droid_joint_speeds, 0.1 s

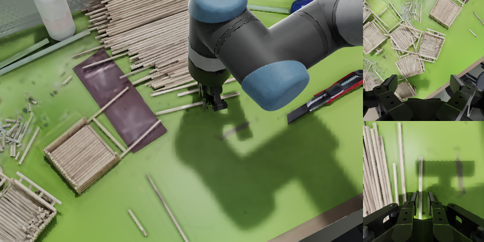R joints -171 -78 132 -143 -90 108, 393 -111 31, 0 0 -100, -99 16 0, 18. L joints -203 -117 117 -89 -89 18, 325 322 306, -2 3 -100, -66 -75 -1, 85. Camera 52 106 792, 38 -18 -91, -43 -90 0

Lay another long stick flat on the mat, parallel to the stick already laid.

[0.00, 0.07, 0.02, -0.08, 0.00, 0.00, 0.78, 0.00, 0.00, 0.00, 0.00, 0.00, 0.00, 0.00]
